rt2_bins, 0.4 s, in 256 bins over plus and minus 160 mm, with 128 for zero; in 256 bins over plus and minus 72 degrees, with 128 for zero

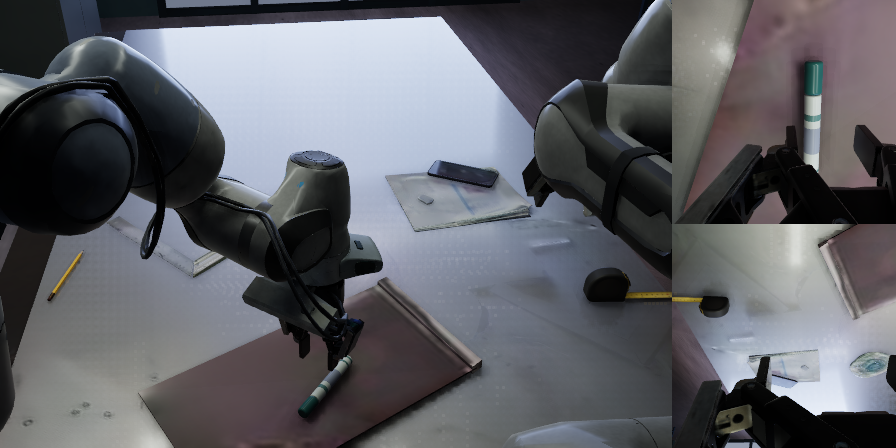R 355 -350 412, 50 -2 -86, 1 100 -1, 87. L 417 -31 106, -1 1 -100, 59 80 0, 49. Camera -363 13 880, 82 -8 -56, -9 -100 0

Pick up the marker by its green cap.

0 128 128 128 128 128 128 2 116 138 108 127 128 128 115
